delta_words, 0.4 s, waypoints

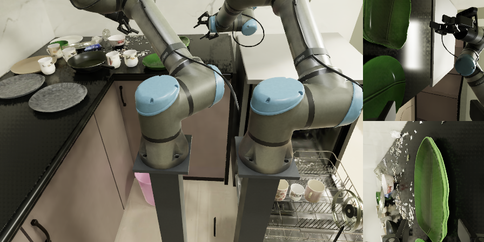R 68 451 1395, -82 52 26, 49 85 -18, 62. L -213 360 1278, 90 43 -8, 43 -90 -2, 87. Camera 1393, -3 60 80, 100 5 0

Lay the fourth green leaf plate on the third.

R right 26 up 40 near 8 tipaway 0 open 25 L right 0 open 1
